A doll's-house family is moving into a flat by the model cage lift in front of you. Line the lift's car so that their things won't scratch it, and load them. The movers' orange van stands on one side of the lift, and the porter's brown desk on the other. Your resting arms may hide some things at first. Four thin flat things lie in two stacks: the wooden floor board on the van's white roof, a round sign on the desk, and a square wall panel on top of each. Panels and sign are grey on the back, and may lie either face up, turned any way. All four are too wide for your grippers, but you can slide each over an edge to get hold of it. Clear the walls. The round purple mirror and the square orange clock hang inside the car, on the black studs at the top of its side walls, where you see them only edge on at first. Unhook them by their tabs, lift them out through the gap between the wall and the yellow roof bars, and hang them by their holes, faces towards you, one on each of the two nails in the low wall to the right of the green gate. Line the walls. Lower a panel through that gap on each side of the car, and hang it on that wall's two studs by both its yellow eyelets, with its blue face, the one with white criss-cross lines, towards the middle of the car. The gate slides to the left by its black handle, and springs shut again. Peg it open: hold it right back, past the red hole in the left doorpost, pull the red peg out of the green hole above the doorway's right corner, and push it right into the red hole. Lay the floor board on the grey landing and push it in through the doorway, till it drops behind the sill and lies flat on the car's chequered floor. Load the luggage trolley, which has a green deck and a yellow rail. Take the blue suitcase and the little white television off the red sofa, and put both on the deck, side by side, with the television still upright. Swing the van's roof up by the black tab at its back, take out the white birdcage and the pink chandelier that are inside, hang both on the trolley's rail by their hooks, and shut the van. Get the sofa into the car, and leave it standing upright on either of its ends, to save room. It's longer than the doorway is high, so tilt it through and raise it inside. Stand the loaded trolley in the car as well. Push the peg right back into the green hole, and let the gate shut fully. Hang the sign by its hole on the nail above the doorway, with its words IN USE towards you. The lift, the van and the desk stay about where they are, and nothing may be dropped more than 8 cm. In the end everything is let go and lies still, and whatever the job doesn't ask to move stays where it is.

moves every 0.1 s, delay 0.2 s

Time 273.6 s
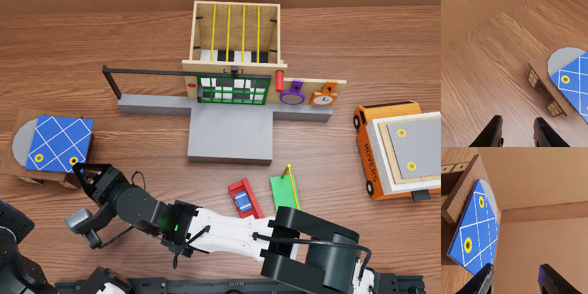C571 R429676299416512552495401515035 L404650274441565547562500578021

R501543496504503491500 L502498496
R500535498503502492500 L502498496
R499527500502502494500 L502498496
R497522501501502495500 L502498496
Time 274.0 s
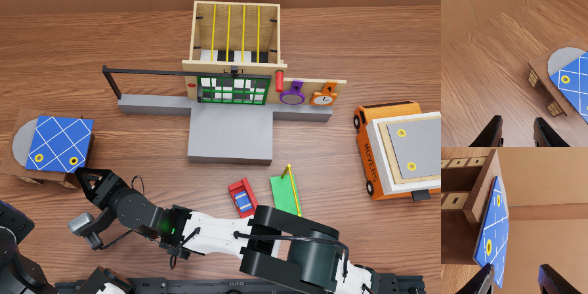C571 R427683299417512554493401510035 L404650274441565547562500578021

R498517500501502496500 L502498496
R497512501501502497500 L502498496
R496512502501502497500 L502498496
R495513503500501497500 L502498495
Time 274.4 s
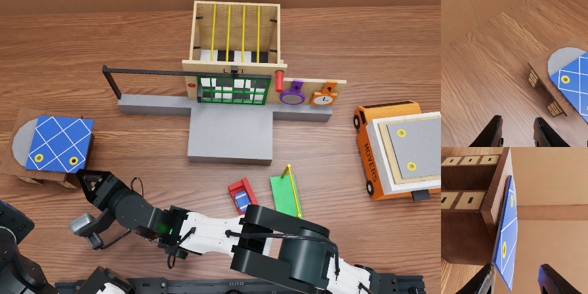C571 R426687300417513555491401509035 L404650274441565547562500578021

R495514504500501496500 L502498495
R498514503500501496500 L502498496
R500514502500501496500 L502498496
R502515501500501495500 L502498496
